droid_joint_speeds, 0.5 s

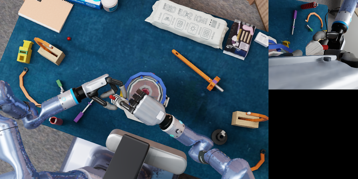R joints 59 -85 10 -82 -112 82 6, 324 47 315, -6 77 -64, 3 64 77, 48, tips -23 73 136, -29 138 135, -29 84 76, -47 87 73, -63 88 64. L joints -58 -69 20 -110 80 86 -55, 326 74 300, -37 -92 14, 93 -35 13, 36, tips 33 79 135, 38 135 132, 36 85 76, 53 87 71, 71 91 66. Camera 214 -22 1363, 16 6 -99, 35 -94 0

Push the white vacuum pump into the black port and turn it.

[0.02, -0.08, 0.00, 0.05, 0.01, -0.02, -0.03, 0.44, 0.000, 0.000, 0.000, 0.000, 0.000, 0.000, 0.000, 0.000, 0.000, 0.000, 0.000, 0.000, 0.000, 0.000, 0.000, 0.00, 0.00, 0.00, 0.00, 0.00, 0.00, 0.00, 1.00, 0.000, 0.000, 0.000, 0.000, 0.000, 0.000, 0.000, 0.000, 0.000, 0.000, 0.000, 0.000, 0.000, 0.000, 0.000]
